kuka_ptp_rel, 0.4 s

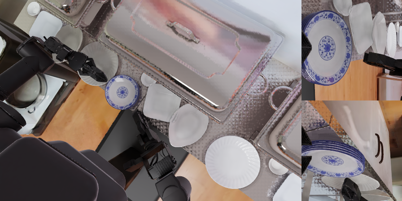R joints 34 -31 20 -133 86 -34 24, 177 53 73, 31 80 -51, 14 49 86, 17. L joints 28 50 3 -89 21 -30 -80, 209 257 52, -4 -90 -43, -100 4 0, 0. Camera 299 -114 862, -6 18 -98, 57 -80 -18

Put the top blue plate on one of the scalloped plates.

R: GRIP(16.8)
L: PTP_REL {A1 0.16, A2 -0.62, A3 -0.77, A4 -1.82, A5 -1.28, A6 1.44, A7 1.50}
